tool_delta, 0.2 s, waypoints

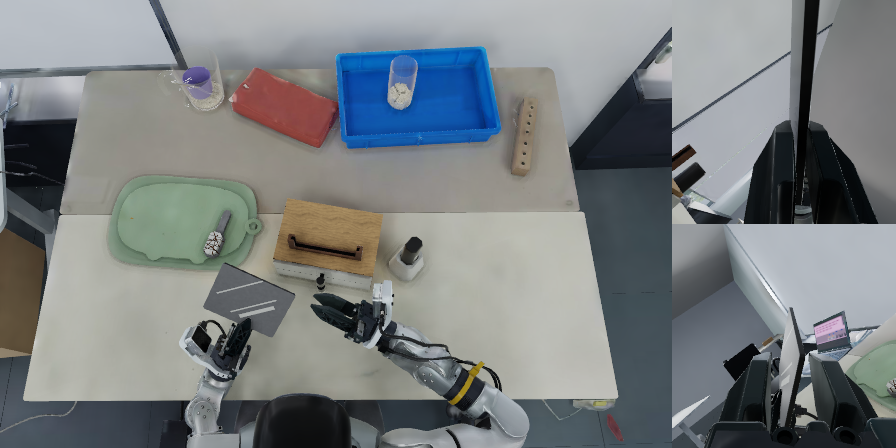R -35 835 179, -89 -28 37, 14 59 79, 20. L -161 890 160, 45 -67 59, -7 -68 -73, 5. Camera 1085, -1 94 35, 100 1 0

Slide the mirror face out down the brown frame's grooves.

R500500500500500500501 L491503515492499499495
